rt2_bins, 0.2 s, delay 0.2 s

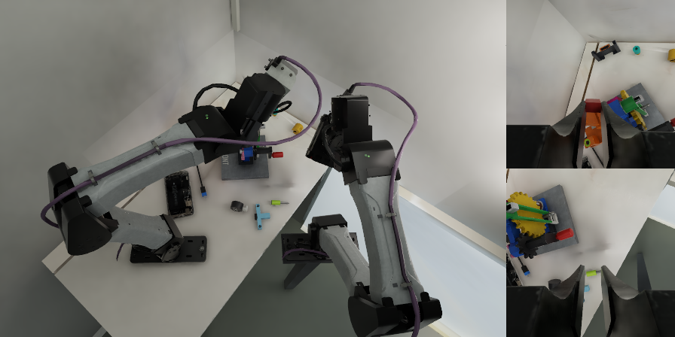R 185 -170 212, 67 7 -74, -24 -92 -30, 17. L 277 -16 289, 90 -18 -39, -36 -81 -46, 15. Camera -192 -8 837, 47 -2 -88, -2 -100 1

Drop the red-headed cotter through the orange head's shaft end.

0 128 128 128 128 128 128 205 131 120 122 114 147 144 255
